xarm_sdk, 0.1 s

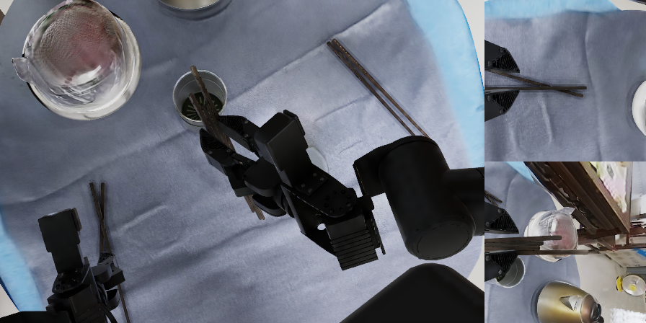R 397 -54 290, 80 22 -56, 19 -97 -12, 22. L 363 193 91, 36 -10 -93, -26 -97 0, 23. Camera 169 51 1253, 18 -11 -98, -52 -85 0
right.set_servo_cartesian([397.5, -53.8, 290.2, -168.2, -55.1, 1.2])
right.set_gripper_position(174)
left.set_servo_cartesian([363.3, 193.0, 91.3, 180.0, -22.0, -15.2])
left.set_gripper_position(179)

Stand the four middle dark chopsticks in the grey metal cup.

right.set_servo_cartesian([444.3, -71.1, 325.9, -165.6, -68.9, 2.5])
right.set_gripper_position(0)
left.set_servo_cartesian([363.2, 192.8, 91.2, 179.9, -21.9, -15.2])
left.set_gripper_position(187)
